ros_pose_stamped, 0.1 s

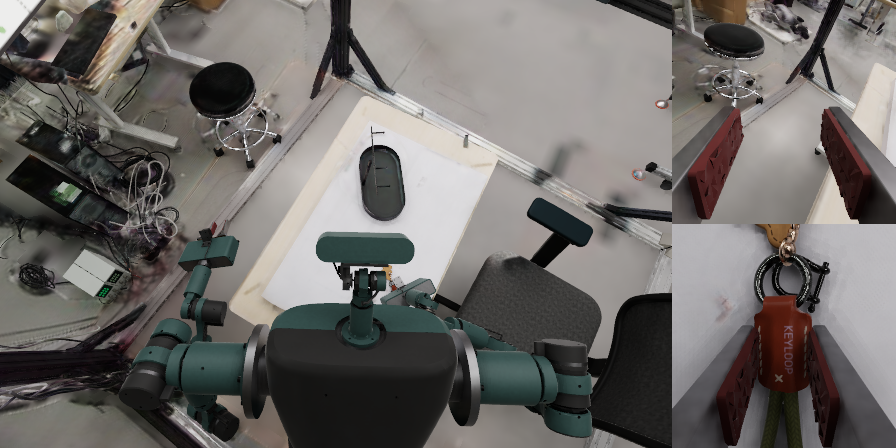R 222 -149 12, 24 13 -96, 47 -88 0, 19. L 377 405 192, 92 -3 -40, 8 -96 27, 36. Camera 49 35 1185, 33 2 -95, 3 -100 -1
right_pose: {position: {x: 0.2219, y: -0.1489, z: 0.0120}, orientation: {x: -0.961, y: -0.238, z: -0.133, w: 0.034}}
right_gripper: {position: 0.0191}
left_pose: {position: {x: 0.3771, y: 0.4048, z: 0.1925}, orientation: {x: 0.830, y: 0.109, z: 0.540, w: 0.090}}
left_gripper: {position: 0.0362}

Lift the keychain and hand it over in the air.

right_pose: {position: {x: 0.2214, y: -0.1498, z: 0.0217}, orientation: {x: -0.962, y: -0.238, z: -0.133, w: 0.031}}
right_gripper: {position: 0.0000}
left_pose: {position: {x: 0.3771, y: 0.4021, z: 0.1932}, orientation: {x: 0.830, y: 0.108, z: 0.539, w: 0.092}}
left_gripper: {position: 0.0351}
